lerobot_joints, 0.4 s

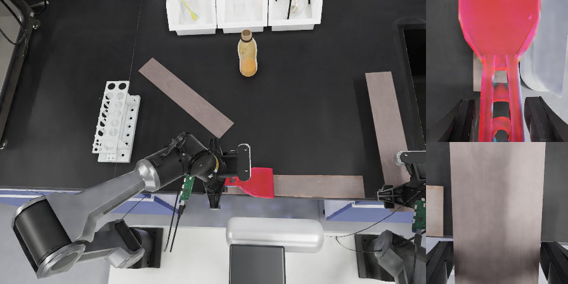R joints -26 53 -21 8 52 -33, 135 -336 61, 23 2 -97, 7 -100 0, 64. L joints -49 84 -49 -8 52 44, 159 77 90, 3 -17 -98, -100 -3 -2, 35. Camera -20 -9 834, 34 14 -93, 4 -99 -14
{"right_j1.pos": -26.2, "right_j2.pos": 53.3, "right_j3.pos": -20.9, "right_j4.pos": 7.9, "right_j5.pos": 51.7, "right_j6.pos": -32.8, "right_grip.pos": 65, "left_j1.pos": -48.8, "left_j2.pos": 84.5, "left_j3.pos": -49.3, "left_j4.pos": -8.4, "left_j5.pos": 51.8, "left_j6.pos": 44.1, "left_grip.pos": 35}

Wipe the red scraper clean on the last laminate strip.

{"right_j1.pos": -24.1, "right_j2.pos": 54.2, "right_j3.pos": -21.2, "right_j4.pos": 7.5, "right_j5.pos": 51.1, "right_j6.pos": -31.1, "right_grip.pos": 25, "left_j1.pos": -47.6, "left_j2.pos": 84.2, "left_j3.pos": -49.6, "left_j4.pos": -8.9, "left_j5.pos": 52.3, "left_j6.pos": 44.6, "left_grip.pos": 0}
